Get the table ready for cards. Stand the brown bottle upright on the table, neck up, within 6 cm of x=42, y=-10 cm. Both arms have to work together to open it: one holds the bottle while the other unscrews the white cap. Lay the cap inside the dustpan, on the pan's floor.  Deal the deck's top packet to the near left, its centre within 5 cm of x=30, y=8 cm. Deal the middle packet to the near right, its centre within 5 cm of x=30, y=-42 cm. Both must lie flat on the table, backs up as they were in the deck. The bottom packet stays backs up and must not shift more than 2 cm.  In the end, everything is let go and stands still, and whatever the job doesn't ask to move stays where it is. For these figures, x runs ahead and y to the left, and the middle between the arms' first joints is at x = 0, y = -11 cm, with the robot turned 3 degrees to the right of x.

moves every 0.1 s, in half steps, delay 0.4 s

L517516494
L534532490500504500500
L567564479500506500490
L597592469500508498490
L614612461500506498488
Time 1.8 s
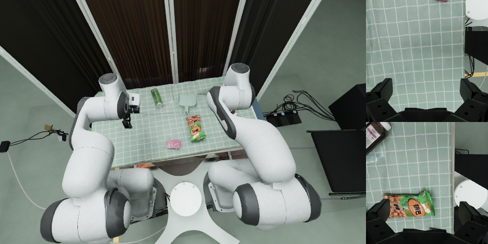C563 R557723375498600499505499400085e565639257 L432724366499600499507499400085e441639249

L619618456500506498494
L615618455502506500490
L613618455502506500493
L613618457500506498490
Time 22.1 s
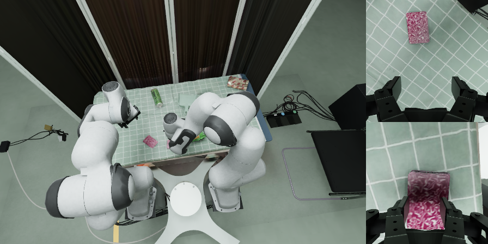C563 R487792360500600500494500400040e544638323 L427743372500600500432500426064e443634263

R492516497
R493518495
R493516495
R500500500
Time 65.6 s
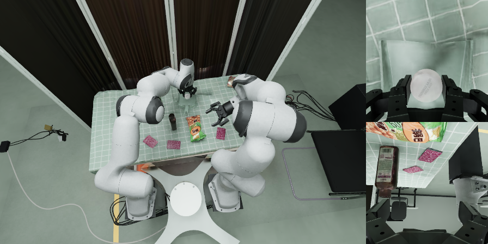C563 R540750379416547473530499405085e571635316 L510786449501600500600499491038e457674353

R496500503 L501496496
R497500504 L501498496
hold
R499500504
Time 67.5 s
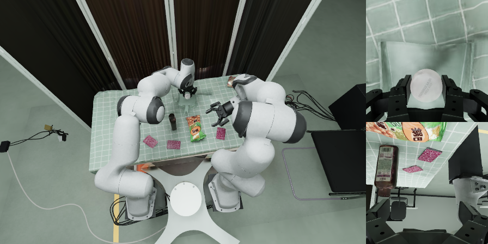C563 R540750379416547473530500405085e570634315 L510787449500600499600500492038e457676354

L500544512
L500534516
L500522518506500499490
L502514518506500499490
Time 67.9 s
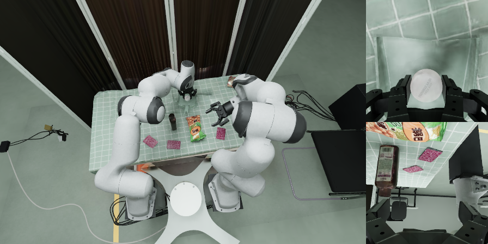C563 R540749379416547473530500405085e570634315 L510791447500600497600500491038e457677355

L502510518506500499490
L502508518506500499490
L500508518
L500508514
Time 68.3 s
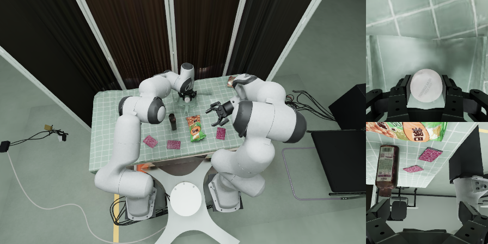C563 R540750379416547473530500405085e570634316 L510795447500600497600500491038e457679356

L501508510
L503506506
L503502504
L503498504
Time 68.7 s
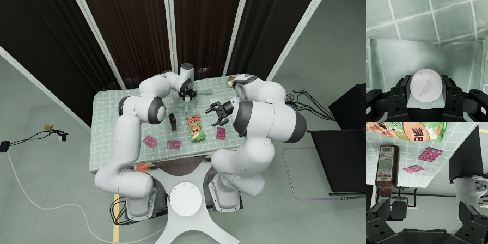C563 R539750379416546473530500405085e571634316 L510795448501600498600499492038e457679356

hold
hold
hold
hold
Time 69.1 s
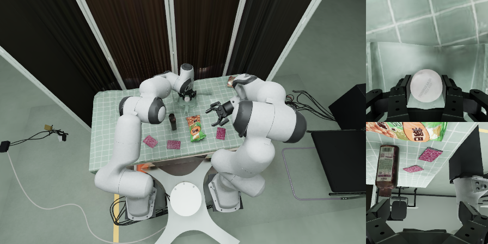C563 R539750379416546473530500405085e571634316 L510796449500600500600499492038e458680356

hold
hold
hold
L499500496498500502518
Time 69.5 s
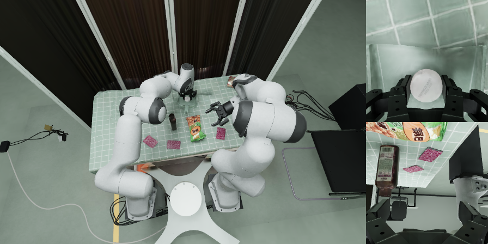C563 R539750379416546473530500405085e571634316 L510796449500600500600500492038e458680356

L499500496498500502518
L499500496498500500518
L500500498500500500511
hold
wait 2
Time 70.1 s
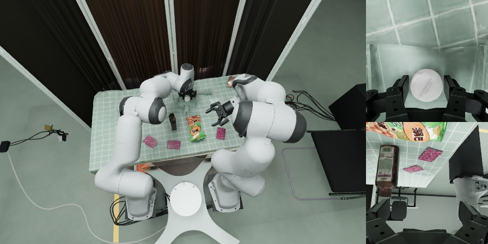C563 R539750379416546473530500405085e571634316 L510796449500600500600500492049e458680356

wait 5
L500478498
L500458498
L498418498
L497382494
L493356479498500500513
L489346462496500499513
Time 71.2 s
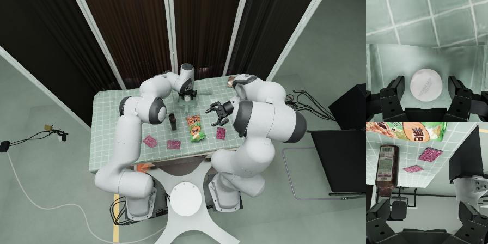C563 R539750380416546473530500405085e571634316 L510796449500600500600500491056e458679356

L478354437496500497524
L469366415494502497515
L466394411494502497516
L463416414494502497507
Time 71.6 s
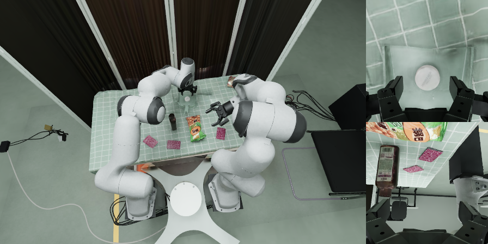C563 R540750380416547473530500405085e571634316 L510782451499600502600501492063e457673353

L471448431494502497500
L481474449495502495500
L487490462495502495500
L492498471495504495500
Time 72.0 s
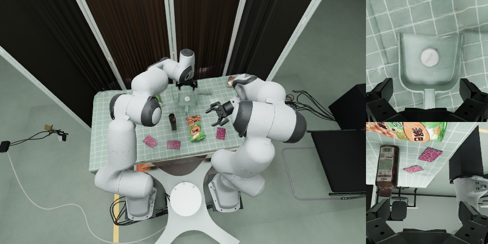C563 R540750380416547473530500405085e571634316 L508763445499600502600502492084e455661345

L495498475495504495500
L497496479497502496500
L496494483
L496492487
